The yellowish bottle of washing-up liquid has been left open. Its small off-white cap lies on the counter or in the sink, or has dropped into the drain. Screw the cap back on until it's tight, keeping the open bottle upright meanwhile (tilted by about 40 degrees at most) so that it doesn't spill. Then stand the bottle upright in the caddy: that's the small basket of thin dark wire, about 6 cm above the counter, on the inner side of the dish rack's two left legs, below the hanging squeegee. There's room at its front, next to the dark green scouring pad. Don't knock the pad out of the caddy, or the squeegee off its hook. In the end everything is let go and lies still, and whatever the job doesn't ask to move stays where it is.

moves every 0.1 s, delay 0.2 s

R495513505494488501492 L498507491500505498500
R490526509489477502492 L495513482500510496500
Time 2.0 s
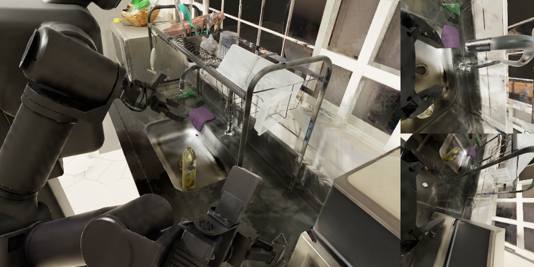C536 R531624331556558559573499432103e415603313 L483656493579557524527502404103e354608447

R487533510487473504486 L490522478499512497500e478485524
R487534510487473504490e520477462 L490522478499512497500e481486528
R487533510486472503487e524478465 L489522480501513497500
R485534509486472503490 L490522478500513497500
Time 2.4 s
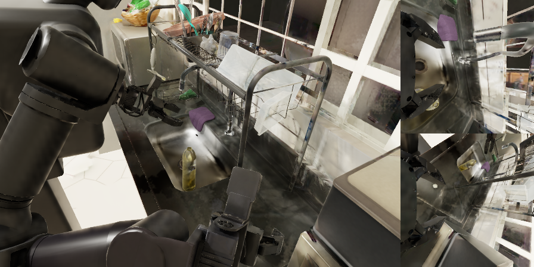C536 R527633334535568564591492458092e420599304 L482660486585551512514500401103e349605451

R487533510487472503486 L490522479500512497500
R487533509487473504490 L492520479500512496500
R488531510487473502487 L492520479499512497500
R489530511487472501490 L493519480500512497500
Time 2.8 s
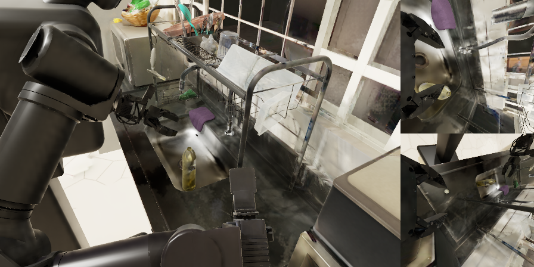C536 R522646338508581558600491499078e431591293 L479667477589545496496500400103e346602458

R490531510488472500487e541484488 L494518480500512496500
R491531510488472499491e542485492 L493519480500512495500
R491532509488472497489 L494519481500511495500
R493531510490471496492 L494519481500511496500
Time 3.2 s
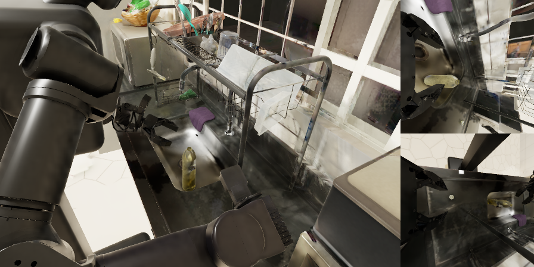C536 R518659342488591540592495540064e447586287 L476674468590539480478500402103e349604462

R494531510491471495490 L495518481500512496500
R496530510492472493493 L495518481500512496500
R495530511493472493490 L498511490500507498500
R495530511493472493493 L502504499
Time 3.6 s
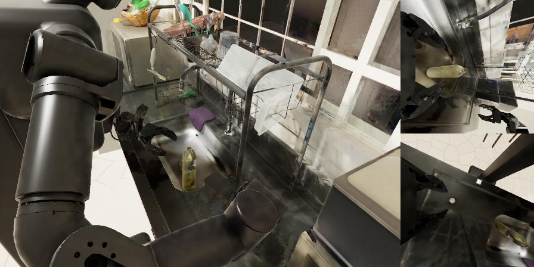C536 R515673346482597519567498574053e461583288 L473681459588532464461502408103e354607464

R498516508496483496495 L502499501
R500503505500496499500
R503500500
hold
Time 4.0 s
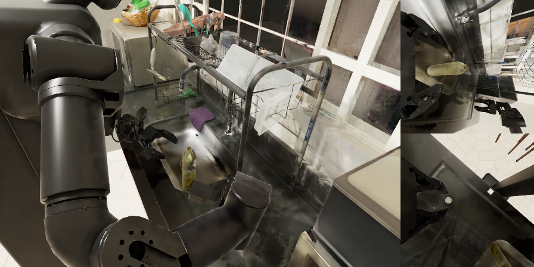C536 R513682349486599507542500591045e467586292 L473683457586532461458502409103e357609465

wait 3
R500503499496500492500
R500505500492500483500
R492505504492499482500
R490506504493499483500
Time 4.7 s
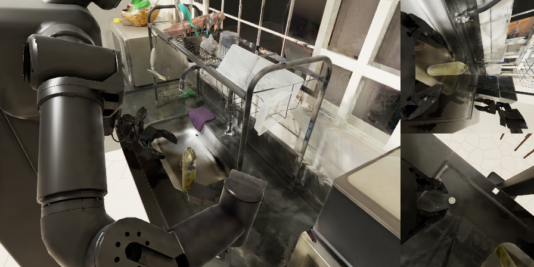C536 R516683347496600501542500591045e465586291 L473683457586532461458502409103e357609465

R491507503493500482495
R489509503492500483495
R487509504493500484495
R489509504493500485500
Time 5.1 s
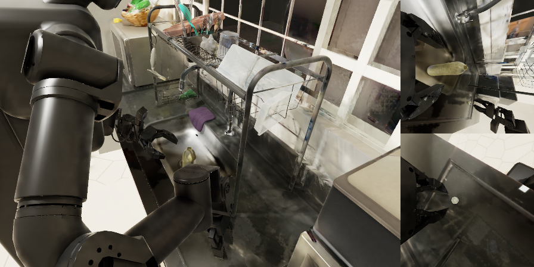C536 R517684347526596488542500591043e454589291 L473683457586532461458502409103e357609465

R488511504495500491500
R490512504498500495500
R496510501
R495511501
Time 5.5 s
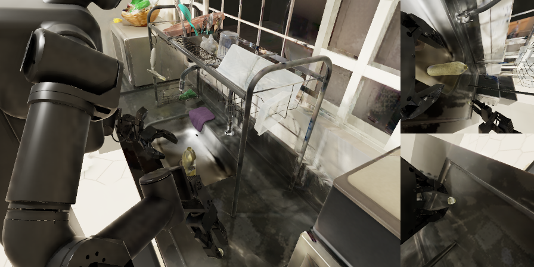C536 R515687348545587479542500591040e445595294 L473683457586532461458502409103e357609465

R498506500
R499502501
R500500502500500500460
R500500502500500500460
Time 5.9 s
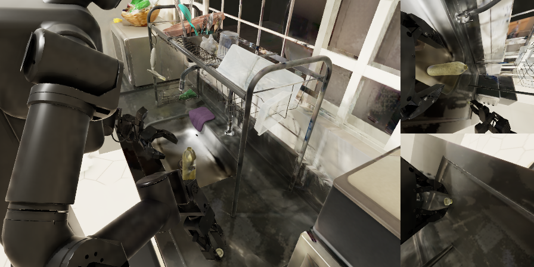C536 R514690347546586479542500591040e444596295 L473683457586532461458502409103e357609465

R499501502500500500471
R499501501500500501476
R499501500500500501476
R499500500500500500476
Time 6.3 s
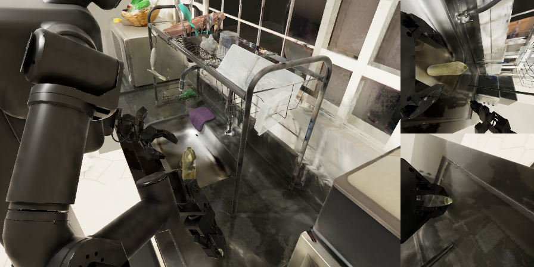C536 R514690348546586479542500591024e444596295 L473683457586532461458502409103e357609466

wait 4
R499486502503500502490 L498491499496502502490
R498472504506499503490 L496483498492504505490
R498467514512498504490 L495479498492505506482
R492472525517498507490 L494479497491506506487
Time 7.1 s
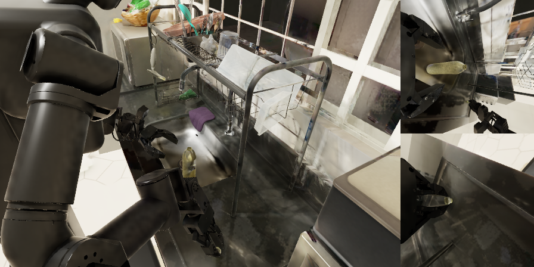C536 R512687349543588482542498591024e445594294 L473681457585532458456497410100e356608467

R489477536521497510490 L494479497491506506482
R486481543525497511490 L495479498492505506488
R486481545526497511490 L496479497492505506483
R485482544526497512490 L496480495491506506488
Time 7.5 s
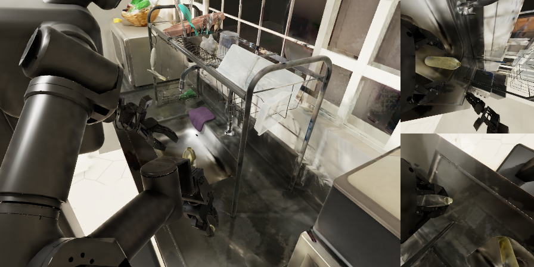C536 R507677363530595510541477588024e447586287 L471672456578533447451480415080e352603473

R486482544526498512490 L498481494491506505483
R487484543525498512490 L499482493492505505487
R487483544526497511490 L501481490492505506488
R488483546526498511490 L502481488491506506493
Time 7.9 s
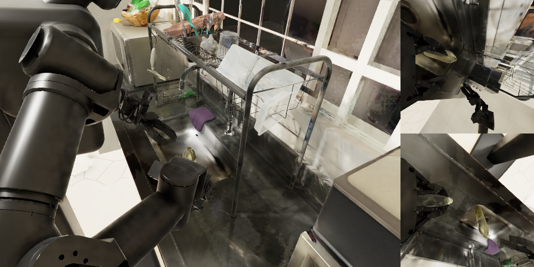C536 R498670383511586549544452575024e448583286 L469664453571531436447464423062e351600479

R485485546526498512490 L504482486491506505492
R485484547526497512490 L505483485491505505494
R486486544524497511490 L506483481491506505492
R486486544522498510490 L507484480492506505495
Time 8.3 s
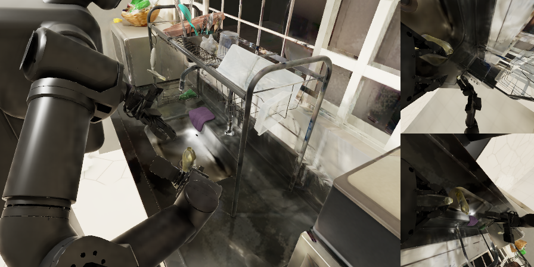C536 R491662403495561579552434554024e451590290 L470657448563528427445449434051e354599484

R485486541519498510490 L508484481492505505493
R484486539518498508490 L507483481491505505495
R485488537516499507490 L505489489495503503500
R483489536514499507490 L504496496
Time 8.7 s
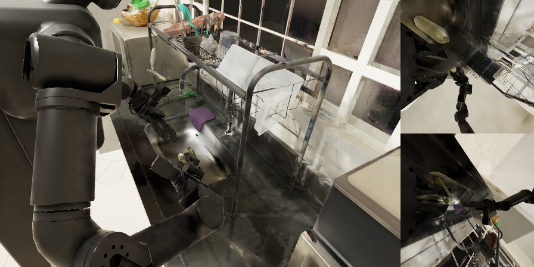C536 R483656420485532594561429534024e453601302 L471651439554523419446436446044e358601486

R491493521508499504490 L501499499
R499498507
R504499501
R502499501
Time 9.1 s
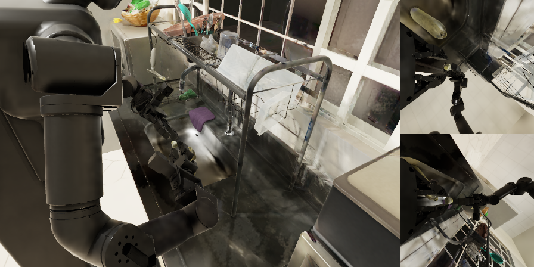C536 R477653431481516597567429524024e452608311 L472649438552521418446434448042e360602487

hold
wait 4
L504502492500500500493
L509503484500500500493
L510503482500501499495
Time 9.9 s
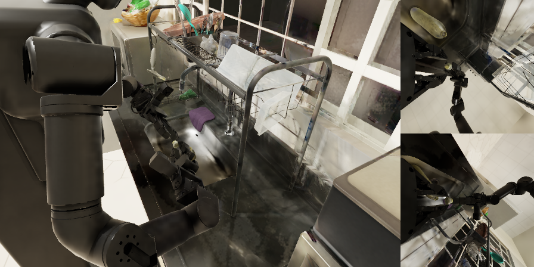C536 R478653431482516597566429524024e453608311 L473650437553521418446433448041e360602487

L509502486
L507502491
L505501494
L503501497
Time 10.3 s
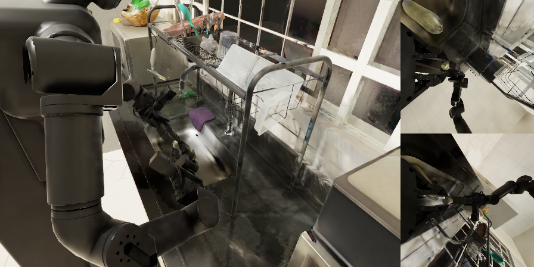C536 R478653431482516597566429524024e453608311 L476651431552521417445434449036e363605484

hold
L500501500500500500464
L500502500500500500464
L500501500500500500475
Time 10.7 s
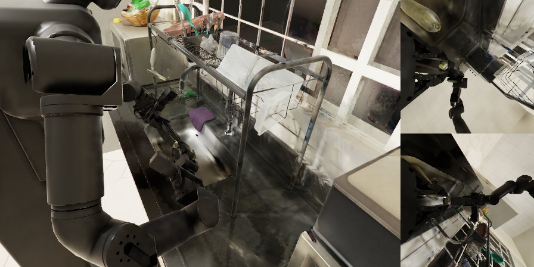C536 R478653431482516597566429524024e453608311 L477651430552521417445434449030e363606483

L500500499500500500476
L500500500500500500476
L500500500500500500476
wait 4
R500500500500500500518
R500500500500500500518
R500500500500500500515
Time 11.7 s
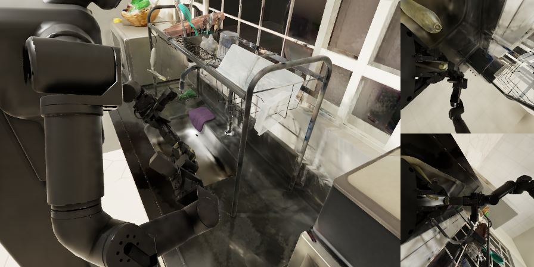C536 R478653431481516597566429524025e453608311 L477651430553521418446434448025e364606483

R500499500500500500507
hold
hold
hold
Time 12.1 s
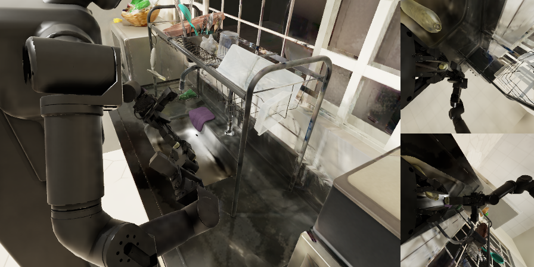C536 R478653431482516597566429524040e453608311 L477651430552521417446434449025e364606483

hold
R506507491500503504507
R512513482499506507507
R510523486498509513516 L498501509511502500490
R505526495498511517513 L496502517521503501490
R499530504497513520520 L495500522525504500490
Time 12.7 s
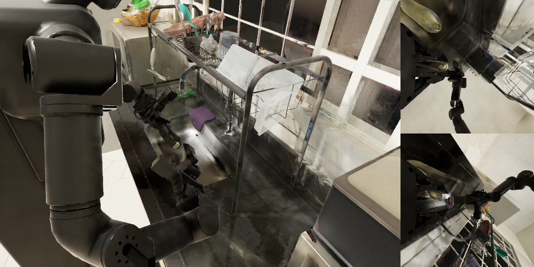C536 R482655427486514598573434520048e452608311 L477651430552523418446435447025e363605484

R496530508497514521514 L494500521525505500490
R494530509498514521520 L494500521525505501490
R495530509498514522515 L495499522525505500490
R496531509498515522521 L496498522525505500490
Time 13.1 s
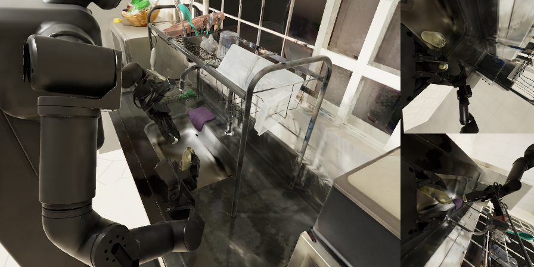C536 R484666429502515599591458505068e445611315 L475653439548551429443456430025e363599493

R495530509498515521515 L496499521525505500490
R494530509498514522520 L497498520525505500490
R495529509498514522514 L496498520525505500490
R495517506499508512509 L498497520525505499490
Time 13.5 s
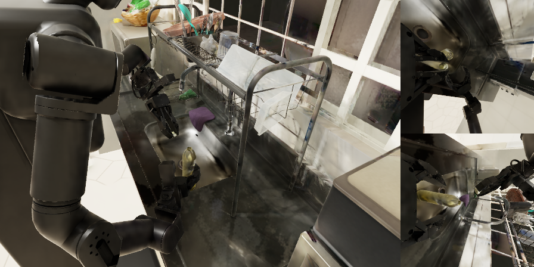C536 R484678432518521596598488484090e436613321 L472654448543575450439483422025e368595502

R496505502500502503500 L498497520525505500490
Re506499495 L501496509514504500490
Re506499495 L505495500503502498490
L502499501
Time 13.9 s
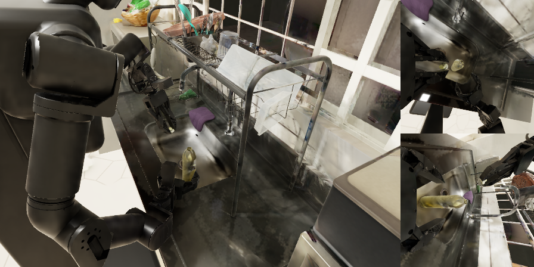C536 R483684434524525594597502474102e431614324 L470654457540588476435509425025e376594506

hold
hold
hold
hold
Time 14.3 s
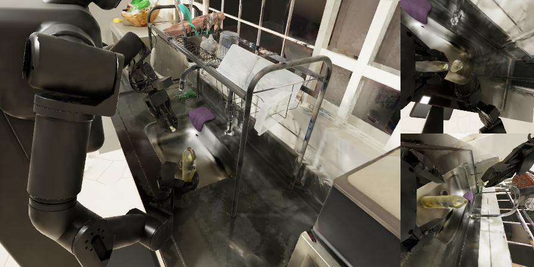C536 R483684434524525594597502475102e433614324 L471654457541588476434510425025e378594507

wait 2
R506505515499500499500
R511511530
R512509535500500499492
R510507531500500499492
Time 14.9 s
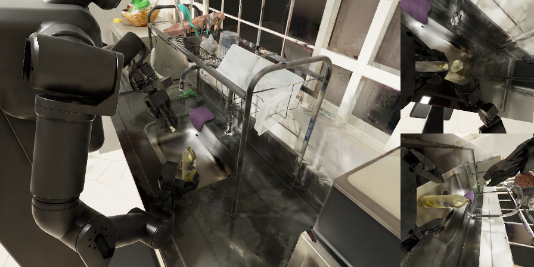C536 R484686437524526593597501475102e434615326 L471654457541588476434510425025e378594507

R508506527500500499483e520505519
R507505525500500500486e521504517
R503504519500498500487
R503503515500499500492
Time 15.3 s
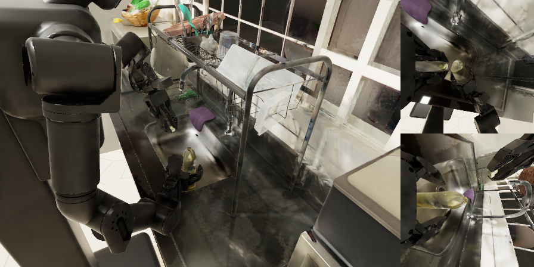C536 R488690449525526593596501474090e440618337 L471654457541588476434510425025e378594507

R501501509500500500460
R500499504500500500460
R499500501500500500460e504500498
R499500501500500500460
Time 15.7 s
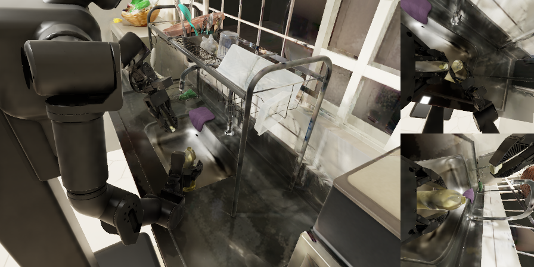C536 R489691454525526593597501474065e444619341 L471654457541588476434510425025e378594507

R498500501500499499460
R499500501500500500460
hold
hold
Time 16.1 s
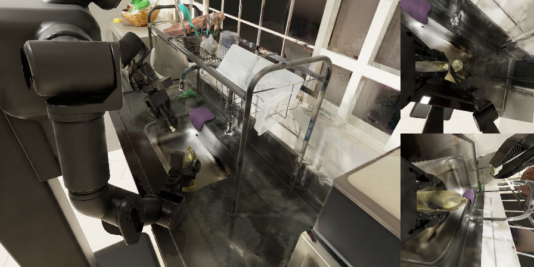C536 R489691454524526593597500475057e445619341 L471654457541588476434510425025e378594507

hold
hold
R499494500499500497490
R499487500498499495490
R497485501498499491490
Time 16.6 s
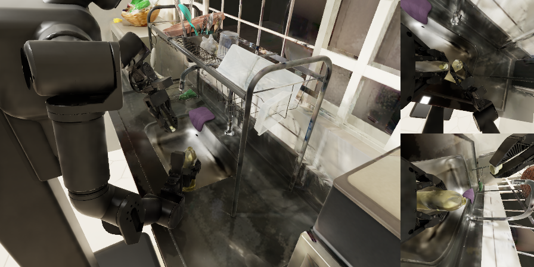C536 R489691454525527593597500474057e444619340 L471654457541588476434510425025e378594507

R496487503497499488490
R493491503496499488490e506497488
R495490503496499487490e508497488
R493490505496497485490
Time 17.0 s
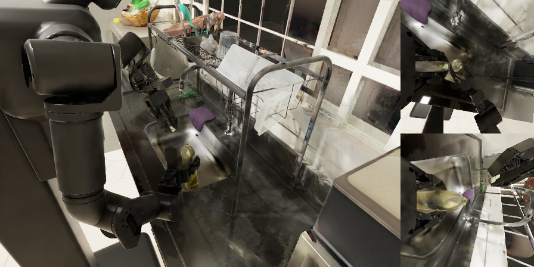C536 R489687454529528592596485475057e443618335 L471654457541588476434510425025e378594507

R496488506497498486490
R495489504497499487490
R495490503496499486490
R495494502498499492490
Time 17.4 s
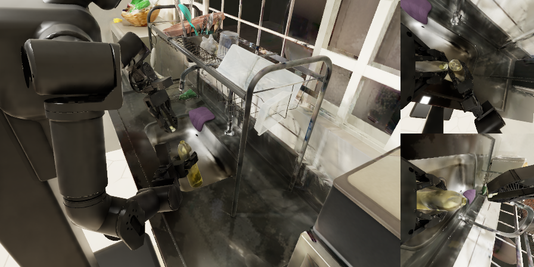C536 R487684455533529590591464479057e445617332 L471654457541588476434510425025e378594507

R497495502
R499498500
R499498500
R499498501
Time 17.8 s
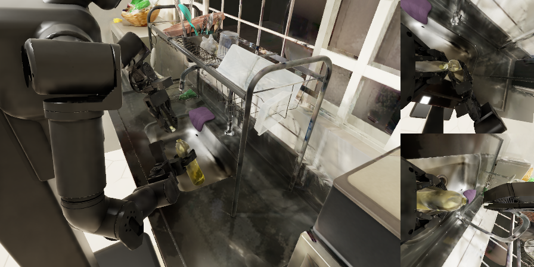C536 R486682456535528589587455480057e444617331 L471654457541588476434510425025e378594507

R499498501
R499498501
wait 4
L505508498
L509515497500500501490
L506511496
L507508496
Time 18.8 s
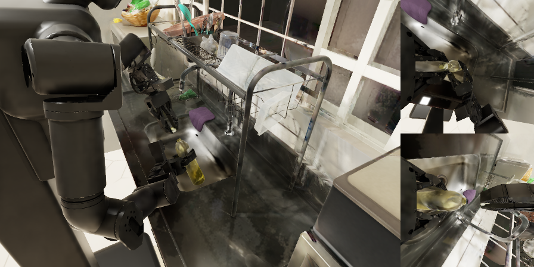C536 R486682456535528590587455480057e444617330 L472656457540588477435510425025e379594507

L507510496
L506510496500501501490e510501502
L505507497e510499503
L506504499
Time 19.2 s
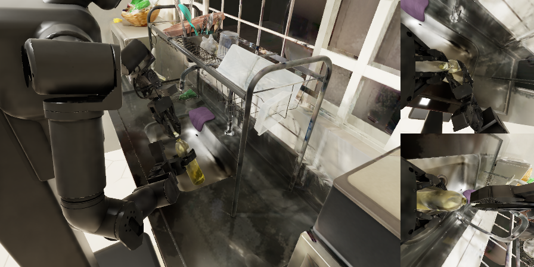C536 R486682456535528590587455480057e444617330 L474661456540589477434510425025e381596506

L504505498
L504506497
L504505497
L503506498
